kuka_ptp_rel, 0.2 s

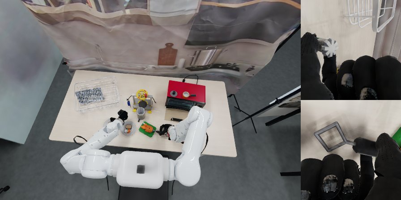R joints 10 -73 -82 -111 66 -2 -44, 312 -114 27, -32 76 -57, -74 17 65, 17, tips 0 -140 190, 5 -167 184, -4 -127 90, 6 -125 86, 10 -127 69. L joints 88 -41 -51 -107 118 -7 -18, 429 237 61, 29 50 -82, 87 -49 1, 15, tips -18 146 188, -15 162 177, -11 134 94, -1 132 79, 10 126 67. Camera -47 -36 1305, 46 2 -89, 7 -100 1

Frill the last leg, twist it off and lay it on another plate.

R: GRIP(0.4)
L: PTP_REL {A1 0.70, A2 0.71, A3 -0.55, A4 -0.42, A5 -1.87, A6 0.97, A7 3.37}
L: GRIP(0.0)
